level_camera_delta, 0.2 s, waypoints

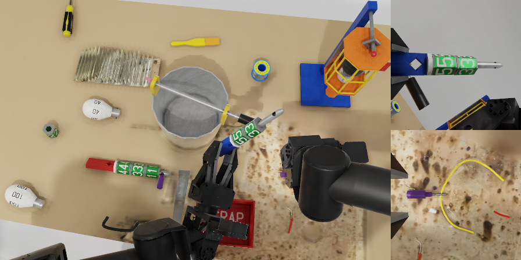R 228 1020 186, 0 100 -1, 7 -1 -100, 44. L 60 893 208, 27 -18 95, 83 54 -13, 30. Camera 1087, 0 96 27, 100 0 0

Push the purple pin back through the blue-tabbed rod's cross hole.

R500522502500500500488 L500500500500500500470
